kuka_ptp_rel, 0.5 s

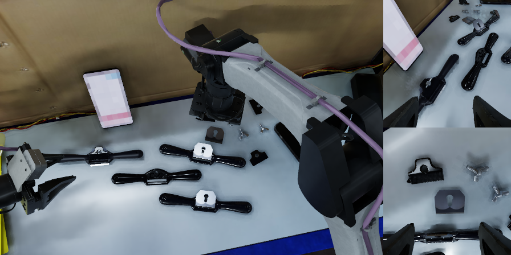R joints 21 133 113 -69 1 46, 424 -68 76, 2 -1 -100, -42 -91 0, 57. L joints 31 118 74 -61 63 107, 354 269 111, 36 -82 -44, -92 -40 1, 50. Camera 112 50 739, 41 -8 -91, -19 -98 0

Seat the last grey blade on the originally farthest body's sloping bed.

R: PTP_REL {A1 0.06, A2 -0.26, A3 -1.18, A4 1.03, A5 0.22, A6 0.01}
R: GRIP(57.9)
L: GRIP(49.4)
